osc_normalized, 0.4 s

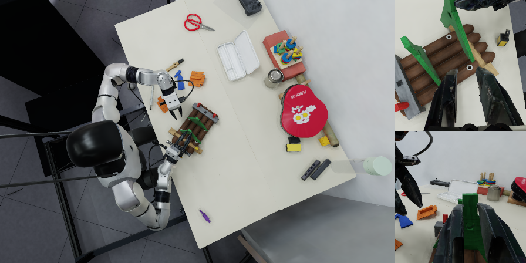R 263 -1 152, 80 58 18, 58 -81 5, 15. L 253 91 139, 1 -76 -65, -100 -1 0, 20. Camera 240 -160 1040, 7 17 -98, 93 -37 0

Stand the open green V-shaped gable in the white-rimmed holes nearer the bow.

[0.000, 0.013, -0.072, 0.075, -0.022, -0.048, 1.00, 0.000, 0.000, 0.000, 0.000, 0.000, 0.000, 0.48]
